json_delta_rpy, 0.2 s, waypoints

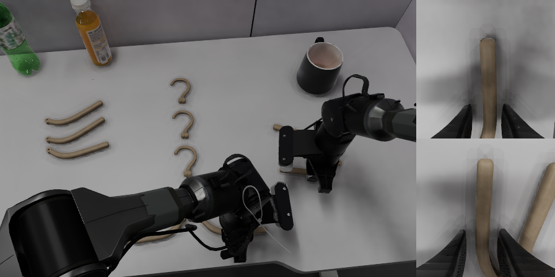R 301 -257 19, 0 1 -100, 99 -16 0, 26. L 190 -82 17, 0 0 -100, -100 3 0, 25. Camera 6 -18 714, 49 -4 -87, -7 -100 0

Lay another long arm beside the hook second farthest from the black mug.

{"right": {"position": {"x": -0.9, "y": -0.6, "z": -4.3}, "rotation": {"roll": -0.7, "pitch": 0.3, "yaw": 0.1}}, "left": {"rotation": {"roll": 0.0, "pitch": 0.3, "yaw": 0.3}, "grip": 0.27}}
